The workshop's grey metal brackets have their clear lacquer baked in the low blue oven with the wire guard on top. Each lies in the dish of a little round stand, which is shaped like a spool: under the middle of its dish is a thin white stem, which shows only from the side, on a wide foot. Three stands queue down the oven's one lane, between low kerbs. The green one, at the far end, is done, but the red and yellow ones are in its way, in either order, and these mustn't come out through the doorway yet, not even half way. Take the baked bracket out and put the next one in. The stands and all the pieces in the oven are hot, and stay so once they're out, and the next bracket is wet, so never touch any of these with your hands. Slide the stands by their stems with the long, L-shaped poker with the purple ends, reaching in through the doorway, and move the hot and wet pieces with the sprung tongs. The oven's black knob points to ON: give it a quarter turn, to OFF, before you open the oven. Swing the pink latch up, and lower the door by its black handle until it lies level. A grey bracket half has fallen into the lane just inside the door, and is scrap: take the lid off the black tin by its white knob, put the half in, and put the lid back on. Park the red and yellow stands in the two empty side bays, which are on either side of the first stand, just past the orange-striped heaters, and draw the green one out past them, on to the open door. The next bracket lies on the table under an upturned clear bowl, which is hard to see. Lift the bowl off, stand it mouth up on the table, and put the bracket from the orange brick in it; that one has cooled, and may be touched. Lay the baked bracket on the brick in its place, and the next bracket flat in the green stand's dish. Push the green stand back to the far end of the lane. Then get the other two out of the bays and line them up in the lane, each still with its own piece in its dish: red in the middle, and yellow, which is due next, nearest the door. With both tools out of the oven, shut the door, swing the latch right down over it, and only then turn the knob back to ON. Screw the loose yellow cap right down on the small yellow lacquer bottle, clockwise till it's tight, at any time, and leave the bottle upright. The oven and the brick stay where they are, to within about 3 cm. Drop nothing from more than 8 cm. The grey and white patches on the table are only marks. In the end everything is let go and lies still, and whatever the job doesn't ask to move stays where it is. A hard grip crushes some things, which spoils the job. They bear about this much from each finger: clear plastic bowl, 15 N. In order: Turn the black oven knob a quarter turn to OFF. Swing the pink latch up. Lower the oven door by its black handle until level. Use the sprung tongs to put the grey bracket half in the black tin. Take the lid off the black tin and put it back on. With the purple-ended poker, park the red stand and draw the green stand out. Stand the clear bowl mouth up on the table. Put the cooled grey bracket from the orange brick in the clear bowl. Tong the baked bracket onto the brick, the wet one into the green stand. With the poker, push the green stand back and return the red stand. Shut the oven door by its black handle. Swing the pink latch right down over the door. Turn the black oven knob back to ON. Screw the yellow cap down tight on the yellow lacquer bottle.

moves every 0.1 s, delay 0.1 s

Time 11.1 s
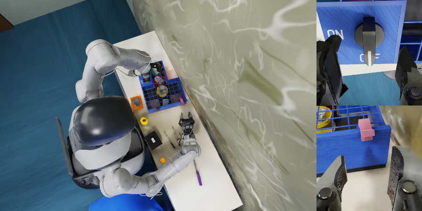C576 R548808315490514599600500510041e492808205 L485806374511599503527500404058e444681345

L499475500503500489500
L499489500501500495500
L499496501
hold
hold
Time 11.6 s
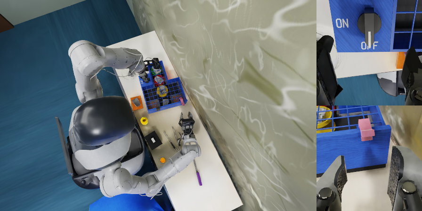C576 R548808315490514599600500510041e494807203 L485800374520598505527500404059e433676341

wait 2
Re507493489
Re515485479
R500503498e519479476
R500504498e519477477
R500503498e519475480
R500503498e519473482
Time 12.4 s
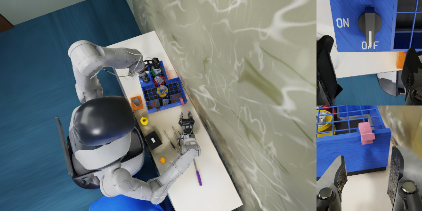C576 R548807316491512599600500509041e500799196 L485800374520598505527500404059e432676341

R501503498e519471484
R501503498e519470487
R501502498e518469490
R501502498e517468492
R501502498e517467495
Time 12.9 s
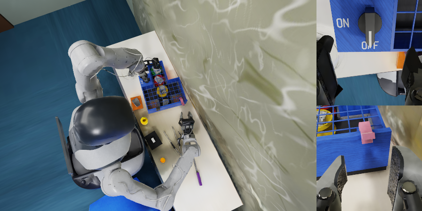C576 R548807316491512599600500509041e509785190 L485800374520598505527500404059e432676341

R500502498e516466498
R500502499e515466501
Re515466504
Re514465507
Re513466510
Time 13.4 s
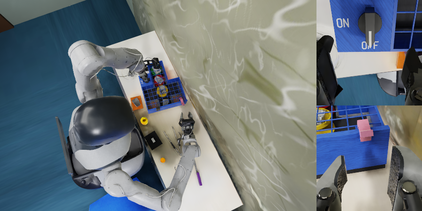C576 R549808315491513599600500509041e517768190 L485800374520598505527500404059e432676341

Re511467513
R498501501e510467516
R498501501e509467518
R498501501e507469521
R498501502e506470523
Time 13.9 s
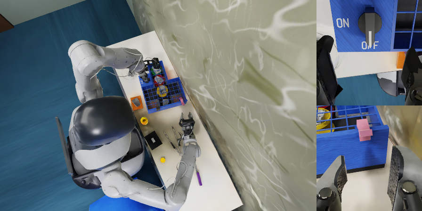C576 R549808315491513599600500509041e522753197 L485800374520598505527500404059e432676341

R497501502e504472525
R497502502e503477522
R497502501
R497502501
hold
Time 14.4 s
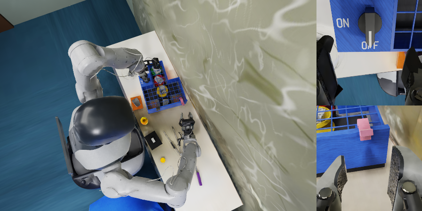C576 R549808315491514599600500509041e524743206 L485800374520598505527500404059e432676341

R498500502
R498500502
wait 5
R499502506
R498504513
R496509525
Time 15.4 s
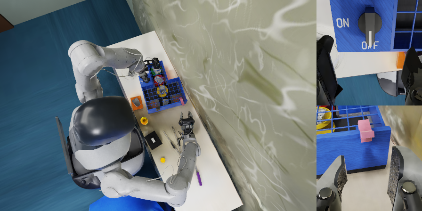C576 R548808317491514599600500510041e524743208 L485800374520598505527500404059e432676341

R495512534499501500500
R494510531
R494507524
R498505516
R498503512
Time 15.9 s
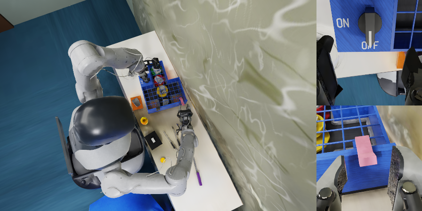C576 R547812330492515599600500509041e525747217 L485800374520598505527500404059e432676341

R499502506500500500494
R500501502500500500494
R501501500500500500488
R501500500500500500488
R500501500500500500488
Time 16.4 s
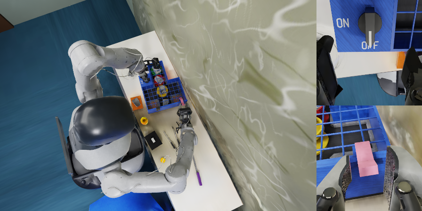C576 R546812332492515599600499509029e525748219 L485800374520598505527500404059e432676341

R500501500500500500488
R500501500500500500488
R500500500500500500490
R500500500500500500494
R500500500500500500494
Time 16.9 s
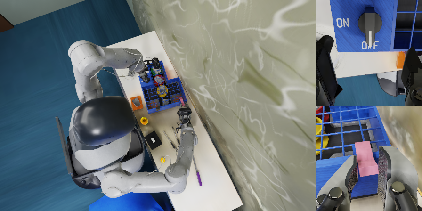C576 R546812332492515599600499509019e525748219 L485800374520598505527500404059e432676341

R500500500500500500494
R500500500500500500504
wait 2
R500499501496500499500
R499497502491500497500
R499495504485500495500
R498494505481499494500
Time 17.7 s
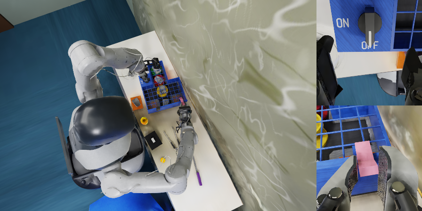C576 R546812333492524597600498508019e524743220 L485800374520598505527500404059e432676341

R498493505480499494500
R498493506480499494500
R497494506479499493500
R497494507479499493500
R497495507480499493500
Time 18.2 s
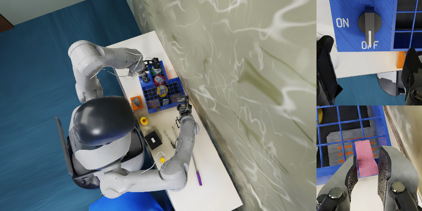C576 R546809336496558582599492510019e520726227 L485800374520598505527500404059e432676341

R497495507480499493500
R497496508480499494500
R497497508480499494500
R498497507486499495500
R499498506491498496500
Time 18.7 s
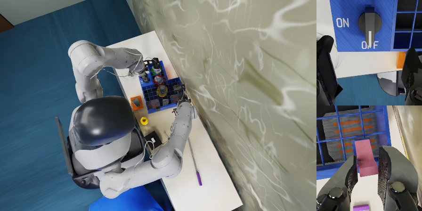C576 R544807339503583556598487514019e513717240 L485800374520598505527500404059e432676341

R499499503496499498521
R500499502499500499521
R500500500500500500514
hold
hold
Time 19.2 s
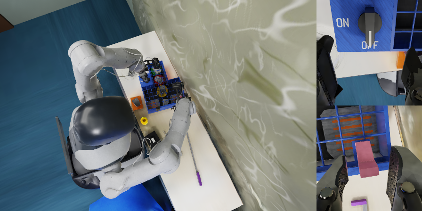C576 R544807340504586552598486516038e511716244 L485800374520598505527500404059e432676341

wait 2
R500491496
R500483492
R501478490
R501477490
R500486494
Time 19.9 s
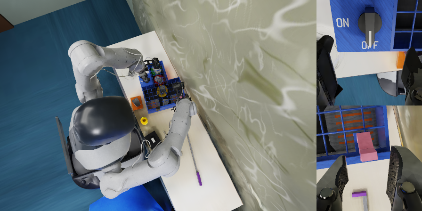C576 R544801337504586551598486516038e510713241 L485800374520598505527500404059e432676341

R501494498
hold
hold
hold
R494500493497500502516
R488500488495499503516
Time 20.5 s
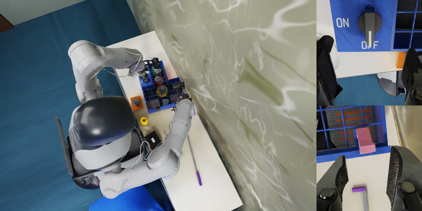C576 R543799336504586551598486516042e509710240 L485800374520598505527500404059e432676341

R474499478490498504509
R463499468485498506500
R452500477483497504500
R448501487483496501500
R440504498483495498500
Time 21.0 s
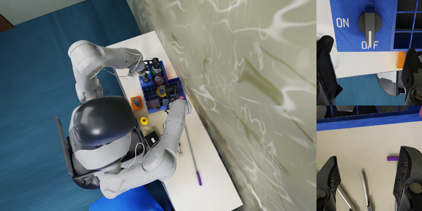C576 R526799324495596529598499520054e504704240 L485800374520598505527500404059e432676341

R439506504482495495500
R453510505487495496500
R471514505493496498500e497510517
R490517501496499499500e510514507
R494519502
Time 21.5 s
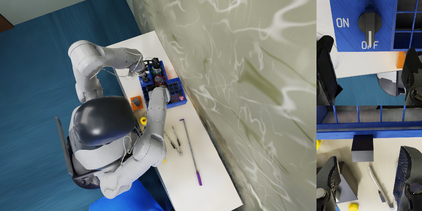C576 R504805325498600507596500527054e496704252 L485800374520598505527500404059e432676341

R499516500
R500514500
R500508500500500499460e509509499
R499504499500500499460e508507497
R497501500500500501469
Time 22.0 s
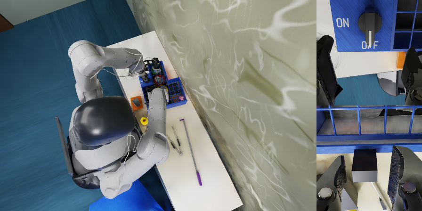C576 R504810325499600506596499527033e499708253 L485800374520598505527500404059e432676341

R500500500500500500486
R500500500500500500486
R500500500500500500486
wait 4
R502501493501500501490
R504502486
R506504477502500501490
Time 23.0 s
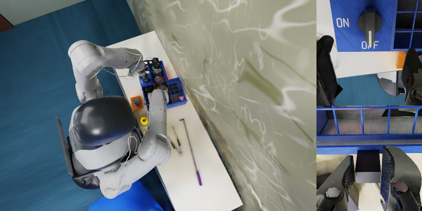C576 R504810324498600508596500527025e501708250 L485800374520598505527500404059e432676341

R508506471503500501490e514495471
R509509468503500501490e515497470
R508512470504501501490
R508515471503501501490
R508518472503501502490
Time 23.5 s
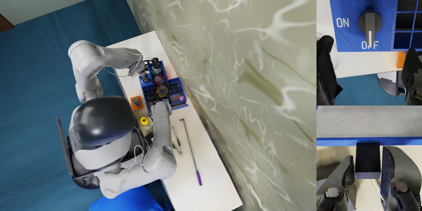C576 R507813312497599515596499528025e506706238 L485800374520598505527500404059e432676341

R507520475504501502490
R506523477504501502490
R505525481504501501490
R505526483504501501490
R503527487504501502490
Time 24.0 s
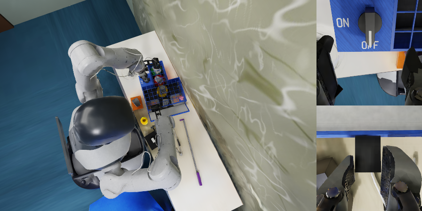C576 R510824301495597523596499528025e511709229 L485800374520598505527500404059e432676341

R503528489505501502490
R502526492504501502490
R501523494503501502490
R501519497503500501490
R500515498
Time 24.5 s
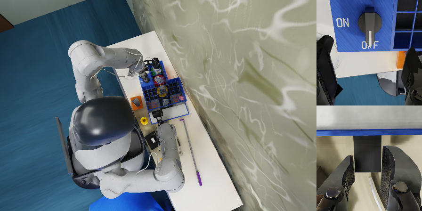C576 R511836297492595530596499527025e516716226 L485800374520598505527500404059e432676341

R500512499502501501490
R500511499
R500507499501500501516
R500503499500500500516
R501502499500500500512
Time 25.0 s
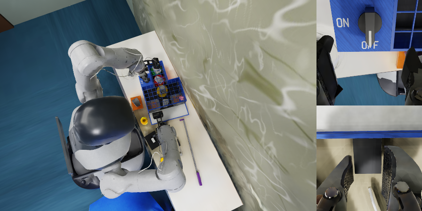C576 R511841297491594533596500527032e518720226 L485800374520598505527500404059e432676341

hold
hold
hold
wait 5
R500494500 L506497498500503498540
R500487500 L512494496500505497540
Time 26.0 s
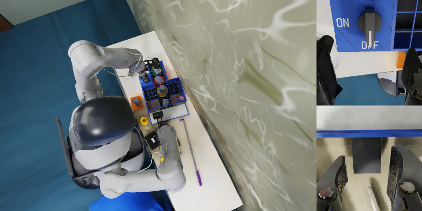C576 R512841296491594533596500527039e518719225 L485800374520598505526500403066e432676341

R501475498 L526485492500511493540
R503466497 L538477489500517491528
R515468484504498501538 L546472488500519489516
R525475471507496502538 L548471487500521488506
R534483458508497502525 L548471486500521488500
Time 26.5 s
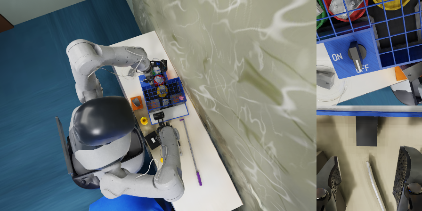C576 R516828290487592536595501532071e514713213 L503789367535593496495497400120e430676343

R536485456510496503506 L546472487499519488500
R537487456510496503500 L538477489499516490500
R538488457509497503500 L531482491500513493500
R532490464508498503500 L521488494500509495500
R528492471507499502500 L514492496500505496500
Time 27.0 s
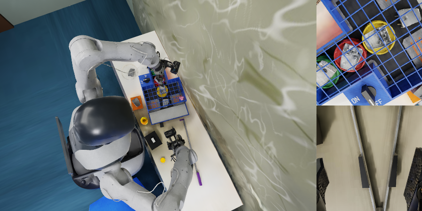C576 R530822270478585547591500542077e512716191 L519778362546587485469500405120e431677347

R518494482504500501500e496505487 L506497498
R512497489503501500500e498499496 L503499499
R505498495
R502499498
hold
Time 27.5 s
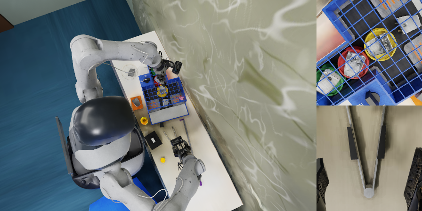C576 R537820263476582552590499543077e511719185 L522777362548586483466500406120e432677348

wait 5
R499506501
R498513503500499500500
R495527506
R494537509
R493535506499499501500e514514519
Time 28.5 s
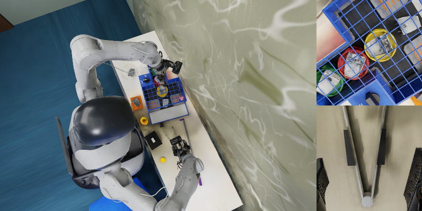C576 R536827265477582552590498543077e513721187 L522777362548586483466500406120e432677348

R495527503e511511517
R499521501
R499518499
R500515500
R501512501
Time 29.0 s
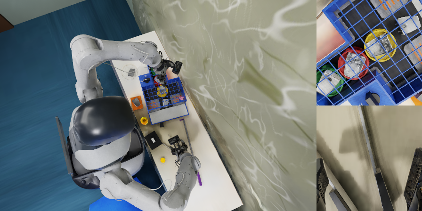C576 R535839266476582552590499544077e517727192 L522777362548586483466500406120e432677348

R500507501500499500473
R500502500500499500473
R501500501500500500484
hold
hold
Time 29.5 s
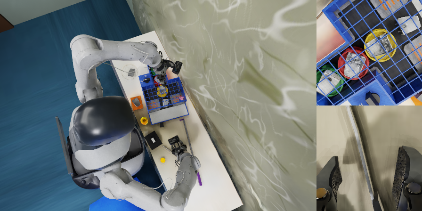C576 R535841266475582551590500544051e518728193 L522777362548586483466500406120e432677348

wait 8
R500493500
R500486500
R502472498500498500527
R503462495500497500527
R513464482501487498516
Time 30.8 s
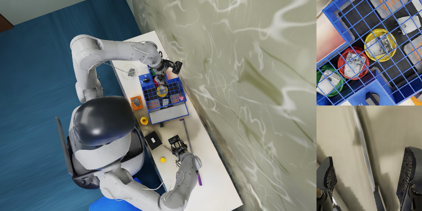C576 R534833265473582550589501546068e517725192 L522777362548586483466500406120e432677348

R519470468501476499500
R524478467501478499500e501499504
R522483473501482499500e504495515
R514491479499487499500
R510494488500492499500
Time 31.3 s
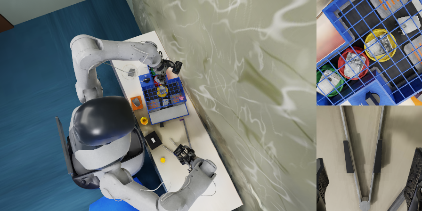C576 R542821252457582538566500575077e515722192 L522777362548586483466500406120e432677348

R503498494500496500500e501494512
R502500499e501494510
hold
hold
hold
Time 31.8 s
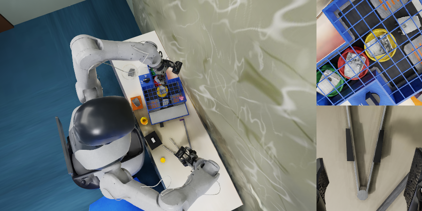C576 R543820250456582536562500578077e516721196 L522777362548586483466500406120e432677348

hold
R499506500
R497513500500502500500
R493527500500504500500
R489537500500504501500e507509512
R489534500500503502500e508508517
R493528497
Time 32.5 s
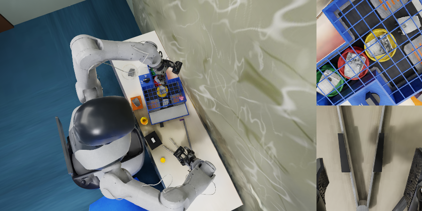C576 R542831250458582539567498575077e518724197 L522777362548586483466500406120e432677348

R496521499
R498518499
R499514500
R499512500e503504509
R500507500500500500473e502501508
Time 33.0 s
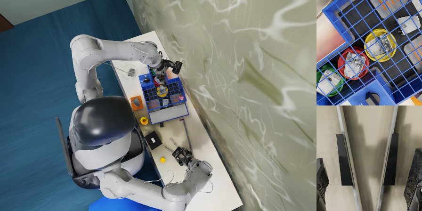C576 R540840250458582539567499574077e520728201 L522777362548586483466500406120e432677348

R499503499499500500473
R499500500500500500484
hold
hold
hold
